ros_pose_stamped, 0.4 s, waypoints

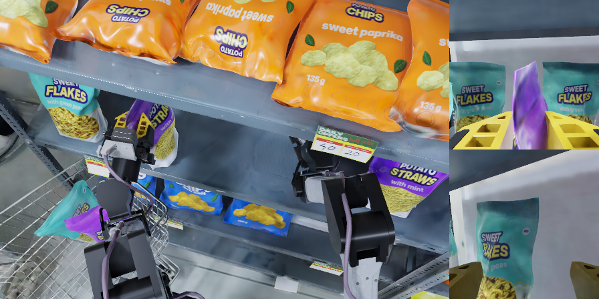R 510 64 206, 75 57 33, 61 -79 -3, 67. L 317 334 257, 96 9 28, 9 -100 0, 22. Camera -92 34 1059, 43 12 -89, 27 -96 0
right_pose: {position: {x: 0.5096, y: 0.0641, z: 0.2063}, orientation: {x: -0.549, y: -0.175, z: -0.770, w: 0.273}}
right_gripper: {position: 0.0675}
left_pose: {position: {x: 0.3168, y: 0.3340, z: 0.2571}, orientation: {x: -0.601, y: -0.026, z: -0.798, w: 0.039}}
left_gripper: {position: 0.0218}

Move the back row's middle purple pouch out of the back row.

right_pose: {position: {x: 0.5967, y: 0.0808, z: 0.2377}, orientation: {x: -0.507, y: -0.212, z: -0.746, w: 0.377}}
right_gripper: {position: 0.0666}
left_pose: {position: {x: 0.3187, y: 0.3817, z: 0.2503}, orientation: {x: -0.602, y: -0.079, z: -0.783, w: 0.136}}
left_gripper: {position: 0.0000}
